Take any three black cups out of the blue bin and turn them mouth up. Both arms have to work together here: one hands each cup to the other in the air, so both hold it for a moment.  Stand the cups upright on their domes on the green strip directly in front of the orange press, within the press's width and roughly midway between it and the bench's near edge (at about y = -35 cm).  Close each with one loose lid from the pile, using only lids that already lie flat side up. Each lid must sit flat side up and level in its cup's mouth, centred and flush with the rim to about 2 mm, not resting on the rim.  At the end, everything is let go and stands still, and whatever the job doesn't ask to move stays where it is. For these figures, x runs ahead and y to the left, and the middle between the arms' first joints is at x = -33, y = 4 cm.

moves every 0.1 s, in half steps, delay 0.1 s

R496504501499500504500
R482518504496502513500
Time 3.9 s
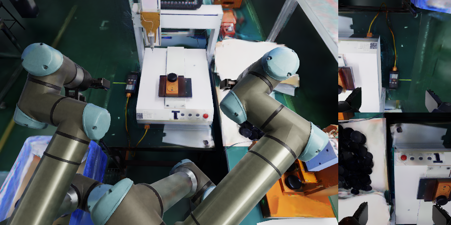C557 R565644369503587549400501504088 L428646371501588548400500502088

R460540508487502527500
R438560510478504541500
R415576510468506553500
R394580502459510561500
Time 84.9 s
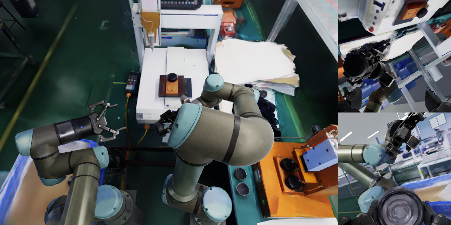C557 R489685343416508447453535581062 L456657346582526550468449579088

R600612498564500483490
R607614502563500479490
R614614504563498473490
R622612505557498467490
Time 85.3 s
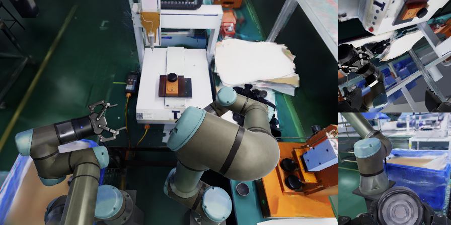C557 R508705343418537456455506589062 L456657346582526550468449579088

R627606508554496464490
R631598507549498461490
R636588506545496457490
R639580500539498454490
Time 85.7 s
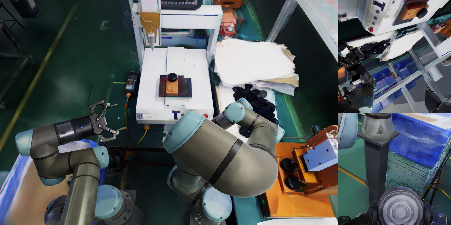C557 R531724344431567472452487587062 L456657346582526550468449579088

R640568496535498453490
R639556489531498454490
R635544484525498454490
R626534478519500454490
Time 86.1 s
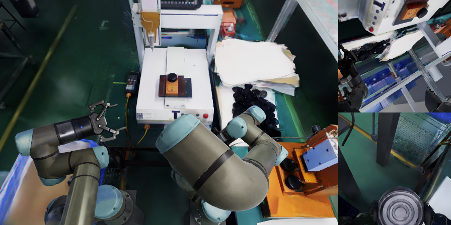C557 R559737343458590490446484583062 L456657346582526550468449579088

R617524474515502455490
R607514472511502459490
R597508471509502463490
R583504471506502469490
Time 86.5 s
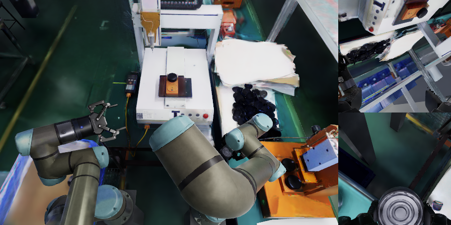C557 R577740339481598497444491582062 L456657346582526550468449579088

R567500472505502473490
R551498476502502479490
R537496481500502483490
R521498488500500489490
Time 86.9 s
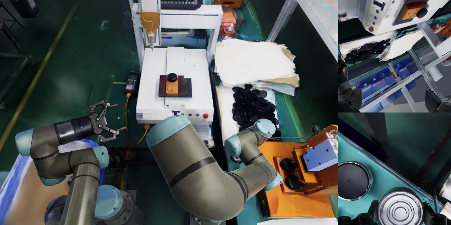C557 R589740334497600500444498583062 L456657346582526550468449579088

R509500495
hold
hold
hold
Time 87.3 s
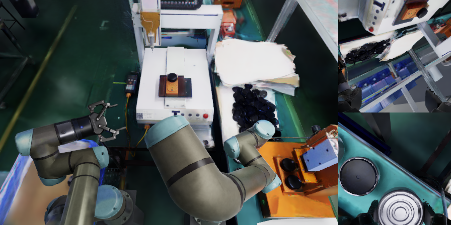C557 R591740333501600500444500583062 L456657346582526550468449579088

hold
R501512501
R506522503
R504532501
R501532501
R499522501
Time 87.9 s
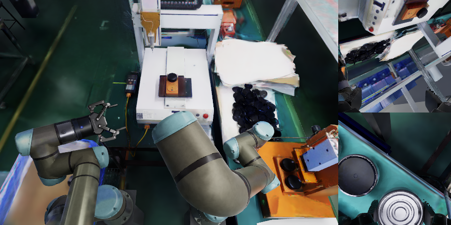C557 R592744334501600500444500583062 L456657346582526550468449579088

R499516501
R500510500
R499512499
R500510500
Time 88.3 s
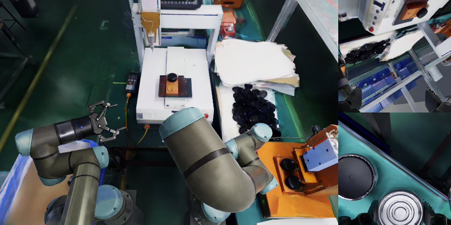C557 R592747334501600500444500583062 L456657346582526550468449579088

R499506501499500501514
R500504500499500501509
R500498500500500500509
hold
